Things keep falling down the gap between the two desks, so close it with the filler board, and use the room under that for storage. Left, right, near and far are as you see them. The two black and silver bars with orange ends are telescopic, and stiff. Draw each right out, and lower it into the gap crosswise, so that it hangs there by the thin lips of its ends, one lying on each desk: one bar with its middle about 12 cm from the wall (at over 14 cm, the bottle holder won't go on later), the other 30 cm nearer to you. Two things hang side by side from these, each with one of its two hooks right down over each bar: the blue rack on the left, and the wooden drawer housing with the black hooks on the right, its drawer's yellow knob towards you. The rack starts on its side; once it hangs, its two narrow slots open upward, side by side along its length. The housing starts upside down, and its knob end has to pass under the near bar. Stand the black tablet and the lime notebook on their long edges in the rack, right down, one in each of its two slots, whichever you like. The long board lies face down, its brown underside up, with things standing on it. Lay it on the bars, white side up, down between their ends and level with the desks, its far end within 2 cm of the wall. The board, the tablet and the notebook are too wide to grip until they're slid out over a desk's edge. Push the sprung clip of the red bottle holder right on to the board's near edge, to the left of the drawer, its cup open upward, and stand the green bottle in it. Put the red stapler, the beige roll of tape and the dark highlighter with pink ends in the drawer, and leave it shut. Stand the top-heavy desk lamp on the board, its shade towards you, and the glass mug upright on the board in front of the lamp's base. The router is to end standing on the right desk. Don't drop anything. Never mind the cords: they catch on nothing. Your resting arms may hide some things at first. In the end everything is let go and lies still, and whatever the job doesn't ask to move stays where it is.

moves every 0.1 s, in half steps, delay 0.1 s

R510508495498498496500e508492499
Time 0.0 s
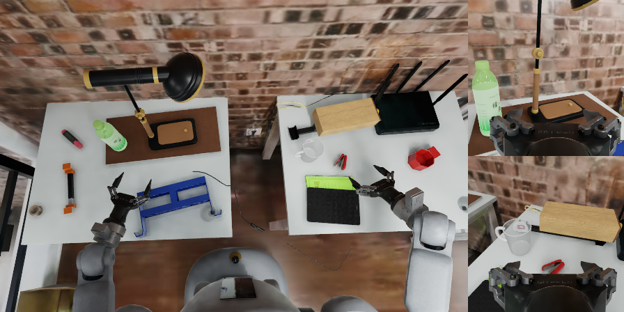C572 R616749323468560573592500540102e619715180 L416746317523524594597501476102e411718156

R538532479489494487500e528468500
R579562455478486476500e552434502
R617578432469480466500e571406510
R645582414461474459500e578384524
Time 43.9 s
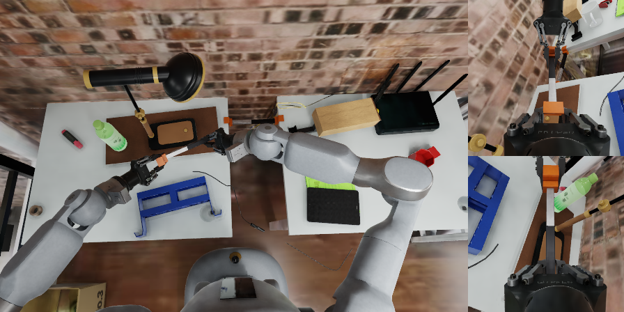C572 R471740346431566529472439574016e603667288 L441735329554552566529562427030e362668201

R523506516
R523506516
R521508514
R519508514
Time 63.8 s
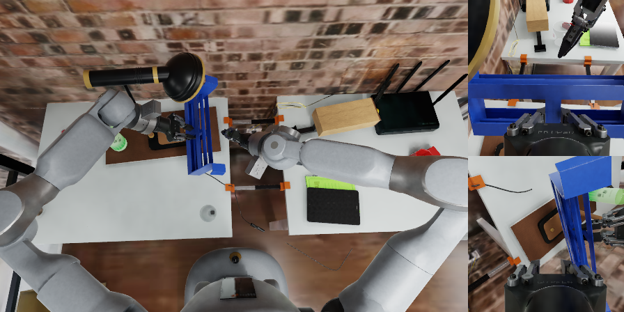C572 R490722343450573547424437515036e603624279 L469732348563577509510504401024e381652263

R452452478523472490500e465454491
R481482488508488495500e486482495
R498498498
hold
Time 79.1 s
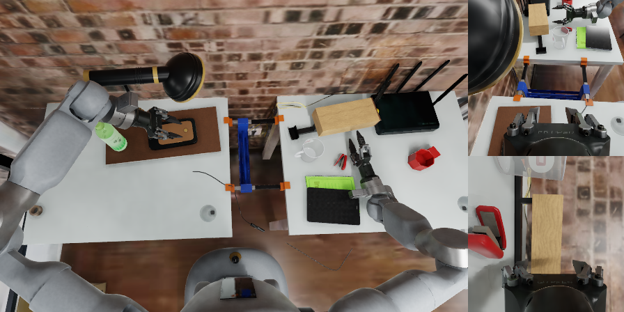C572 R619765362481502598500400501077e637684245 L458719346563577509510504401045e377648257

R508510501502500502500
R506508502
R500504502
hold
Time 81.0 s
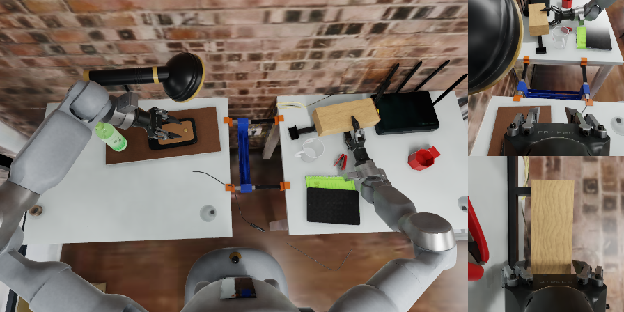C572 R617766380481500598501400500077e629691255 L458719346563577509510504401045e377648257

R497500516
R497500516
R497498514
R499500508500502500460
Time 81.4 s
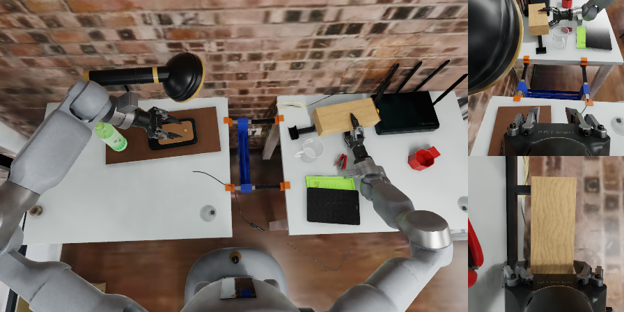C572 R616766382481500598501400500077e628692256 L458719346563577509510504401045e377648257

R500500504500502500460
R496502502500500500460
R496500500500498500460
R496500500500498500460
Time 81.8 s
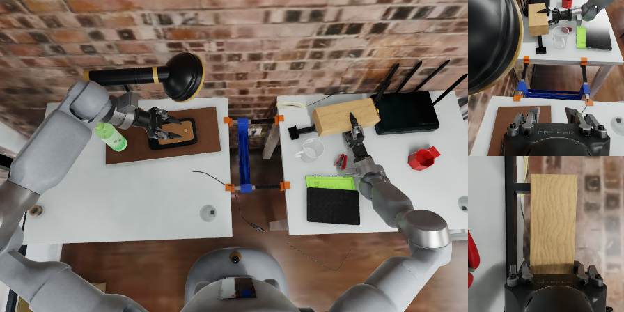C572 R617766383481500598501400500060e628693256 L458719346563577509510504401045e377648257

R498500500500500500460
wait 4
R500488500
R500476500
R502440500
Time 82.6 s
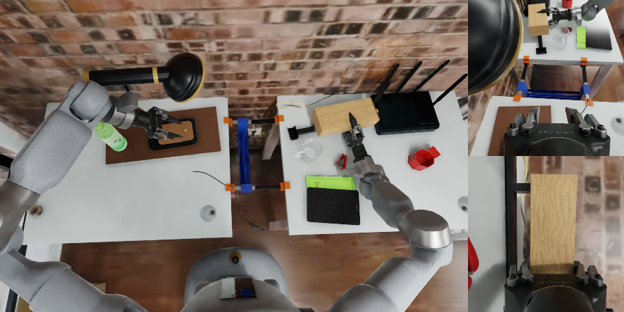C572 R615766383481502598500400502060e630690255 L458719346563577509510504401045e377648257

R506404503
R501392508495504514490
R488406505484504527490
R476408504483504534490
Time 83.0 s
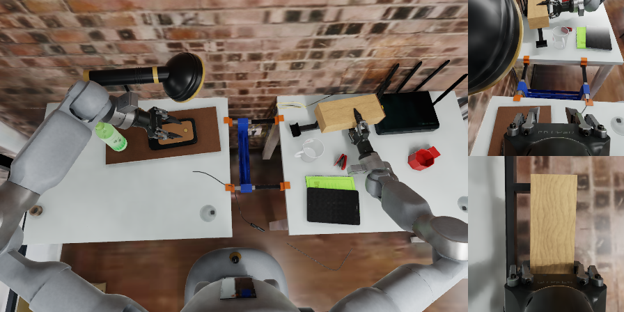C572 R616754382482508598505401509060e636680249 L458719346563577509510504401045e377648257

R479402508485504531490
R481400510485504531490
R483400509485504531490
R481400510484504529490
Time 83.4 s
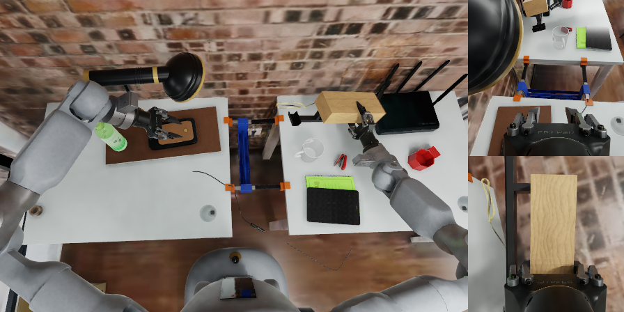C572 R612741382482521596527407526060e642670240 L458719346563577509510504401045e377648257

R483400509484506529490
R483398509484506529490
R483398509484504529490
R483398509484504529490
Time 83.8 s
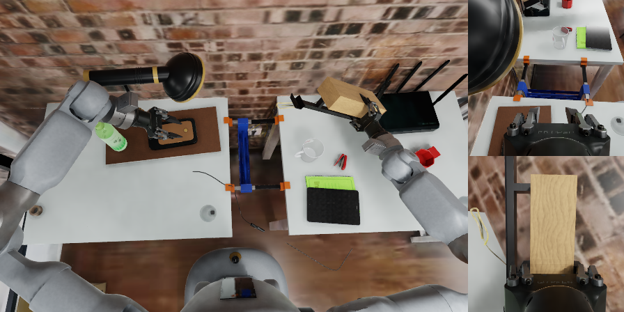C572 R608727382480534592547421539060e644665233 L458719346563577509510504401045e377648257

R485398511484504529490
R491428511493502519490
R499456510504502506490
R504484504
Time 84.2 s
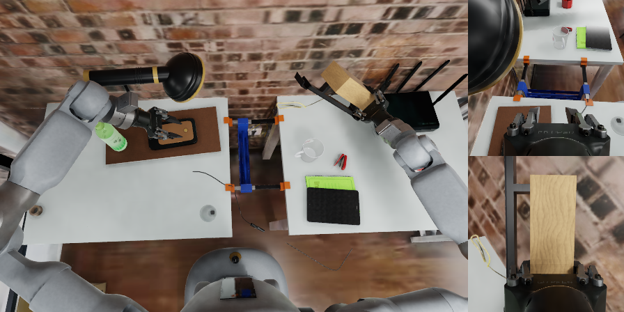C572 R605715383476540588559434546060e645663231 L458719346563577509510504401045e377648257

R504486504
R504484506
R504484506
R502486506
R502488504
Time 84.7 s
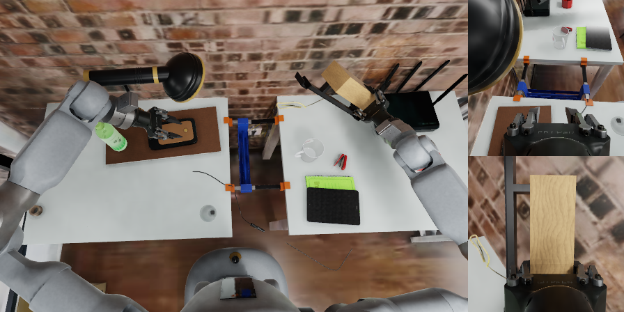C572 R606714383476540589559433546060e645663230 L458719346563577509510504401045e377648257

R500490502
R500494502
hold
hold
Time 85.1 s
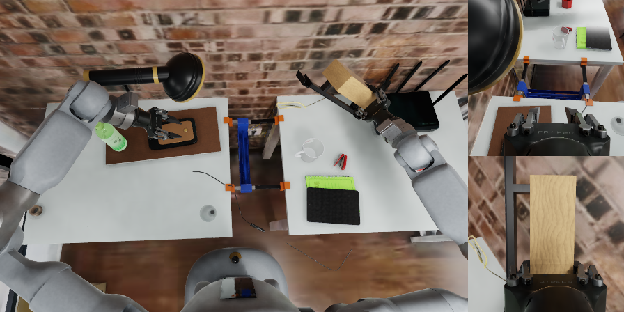C572 R606713383477539589559433545060e645663231 L458719346563577509510504401045e377648257

hold
R488504501498498502490e498500504
R460518499497494508490e497504514
R417538495491488517490e494508527
R376562486486482525490e489514539
R339574475483478532490e486520549
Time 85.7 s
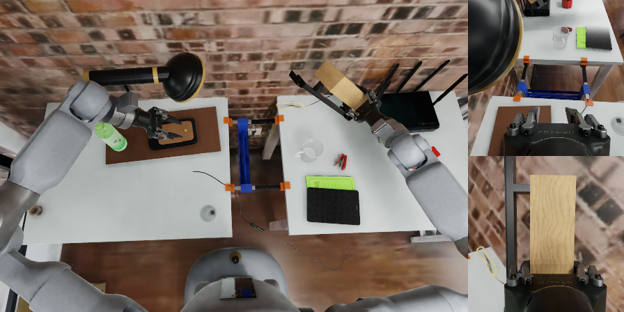C572 R596717383469539587563441550060e644664234 L458719346563577509510504401045e377648257

R312582461477476540490e481528558
R291586445474474548490e475538562
R278584430470474553490e469550565
R272582412467476557490e463560565
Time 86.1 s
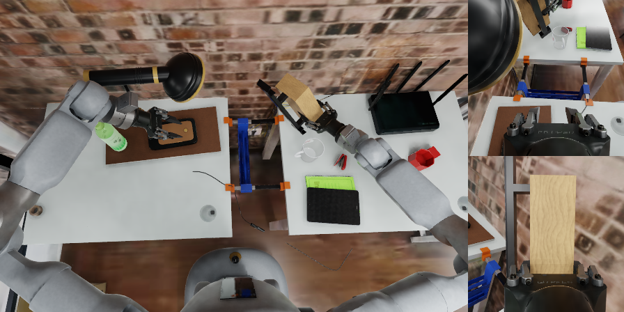C572 R558731376444537574569471567060e639670246 L458719346563577509510504401045e377648257

R273570398463480563490e455570562
R280562388459484566490e448580554
R290554383455488566490e444588547
R304544380451494566490e437594537
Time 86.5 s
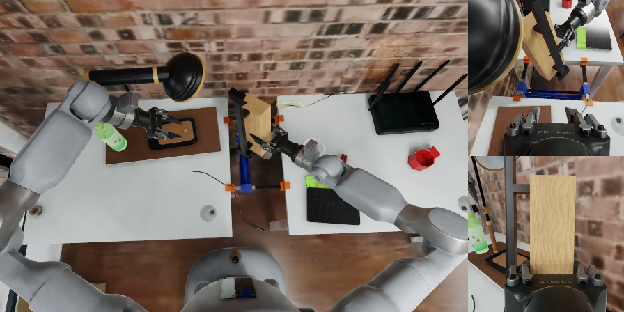C572 R515744359423523559564522574060e630685257 L458719346563577509510504401045e377648257

R322536380449498564490e434598525
R340532383447502559490e431598514
R357528389446506555490e430596502
R371524394448508550490e429594492
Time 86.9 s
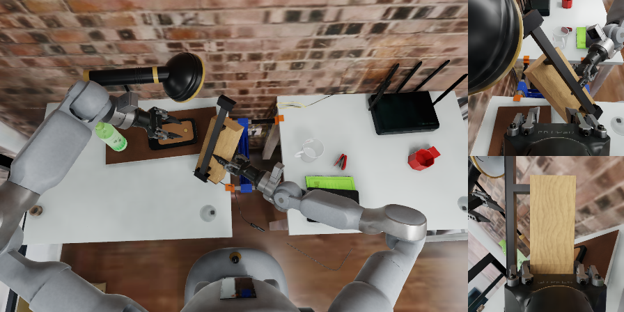C572 R483752339419509557545571553060e617703262 L458719346563577509510504401045e377648257

R385526397449508544490e430586484
R400522402453508540490e434576477
R414518409457508534490e440568475
R427514418462508527490e448556474
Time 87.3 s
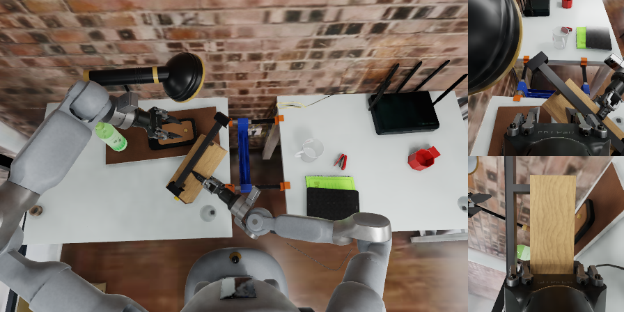C572 R464761323423509563525595517060e603720260 L458719346563577509510504401045e377648257

R440508429472506522490e456544476
R451502444479502518490e466532481
R467494461489500511490e481520488
R482486477498498506490e491508493
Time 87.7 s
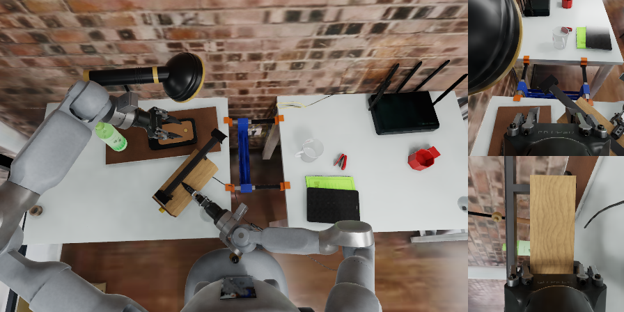C572 R455766313426514566514599495060e596727256 L458719346563577509510504401045e377648257

R487482485502496506490
R489484485502496506490
R489484485502496506490
R489486487504496504490
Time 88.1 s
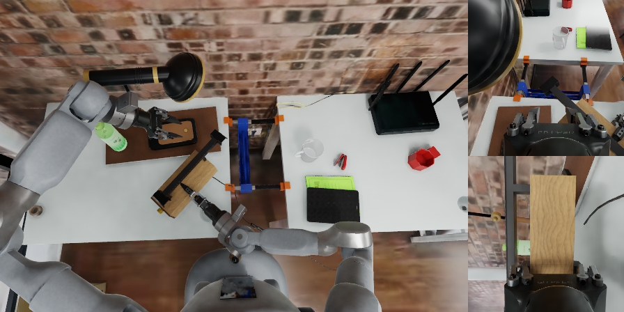C572 R454766312426514566513599494060e595728255 L458719346563577509510504401045e377648257

R491484487504496504490
R493490489
R493492491
R496496494
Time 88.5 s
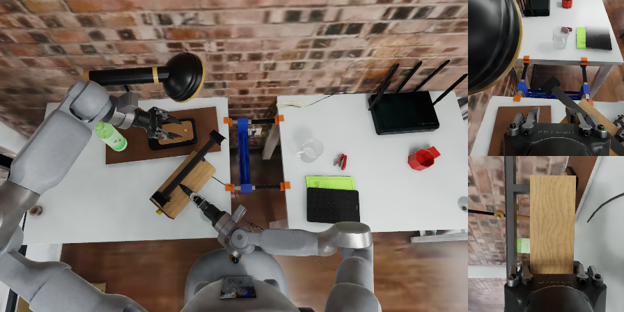C572 R454764311425512565512599496060e595728255 L458719346563577509510504401045e377648257

R498498496
hold
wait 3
L498504496500496500500e493502491
L489516487502488496500e479510468
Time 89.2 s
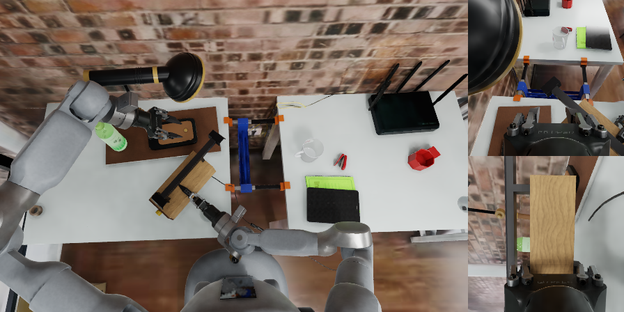C572 R453764311425512565512599496060e595728255 L458719346563577510510504401045e376649255

L475530470501478490500e461520439
L466546451497470488500e451528412
L468556430495464486500e449536390
L473558414495460486500e451540370
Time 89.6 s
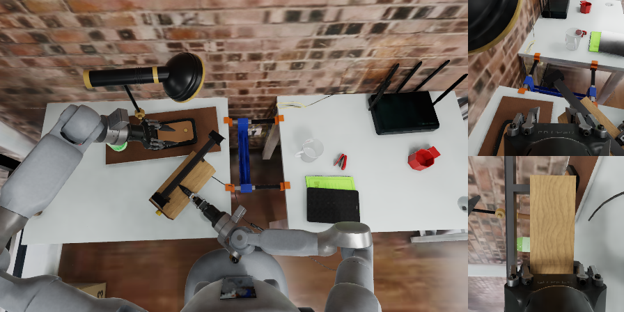C572 R453764311425512565512599496060e595728255 L451725341565572523530504405045e369653242

L478558399495458486500e462540355
L491548392493458487500e476536351
L499538390491460487500e490532354
L508524397493464489500e501526365
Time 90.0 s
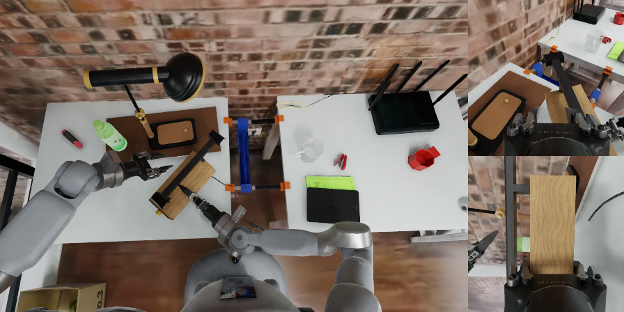C572 R453764311425511565512599496060e595728255 L445737323561567542560496420045e362661213

L511516411493468493500e510522383
L518508428493478493500e513518413
L514500455498488494500e510508449
L507500481e504502480
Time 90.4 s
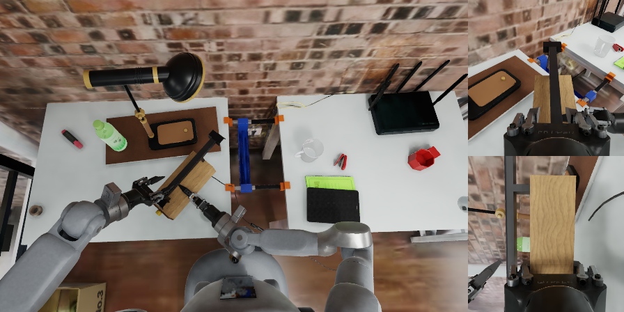C572 R453764311425512565512599496060e595728255 L446740307555566551575489434045e363664192

L504498496
hold
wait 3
L511516513
L522528524
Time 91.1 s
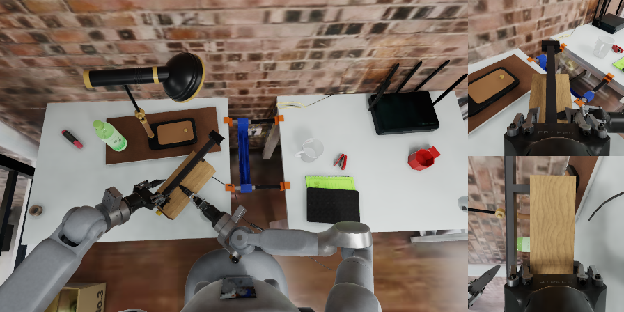C572 R453764311425512565512599496060e595728255 L447740306554566552575489435045e364664191

L522534520
L513530517
L509524511
L509520509
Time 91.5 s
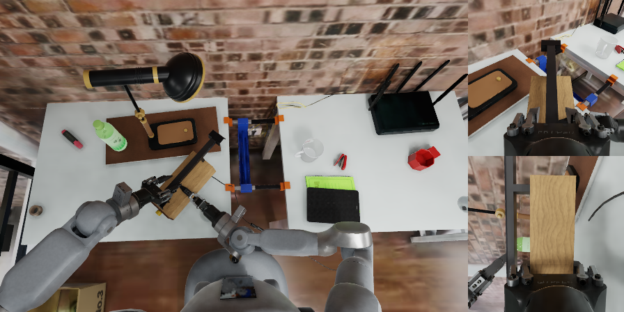C572 R453764311425512565512599496060e595728255 L451745310555565552575489435045e362662201

L507516507
L507514507
L505514508
L507514507
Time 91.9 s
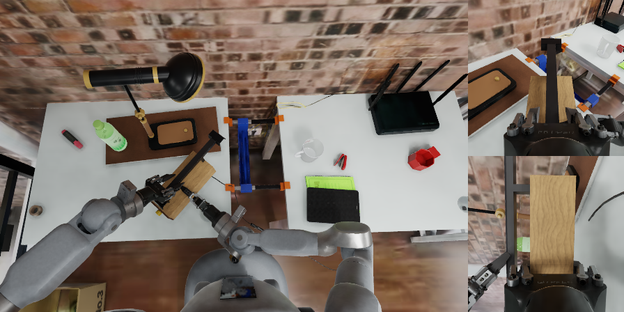C572 R453764311425512565512599496060e595728255 L453747312555565552575489435045e362662206

L504516506
L502512504
L498508500498500500460
L498504500498500500460
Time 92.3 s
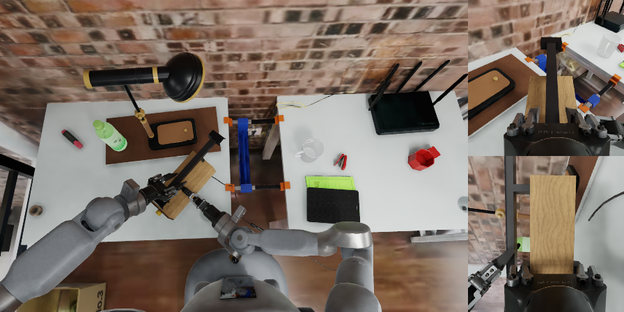C572 R453764311425512565512599496060e595728255 L454749313555566552575489435040e362661209

L498504500498500502466
L500504498498500502479
L500502498500500500479
L498502500500500500479
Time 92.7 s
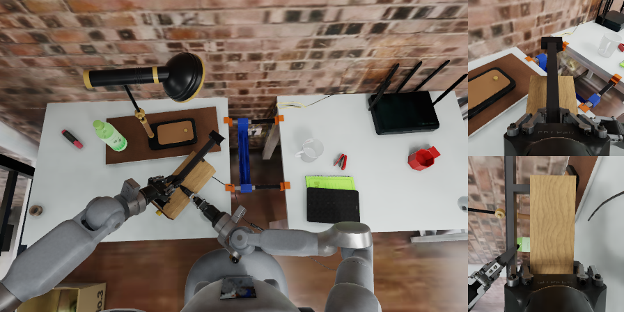C572 R453764311425512565512599496060e595728255 L454749314554566552575488435022e362661209

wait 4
R500500500500500500522
R500500500500500500522
R500500500500502500519
R504508504498502498506 L500496504
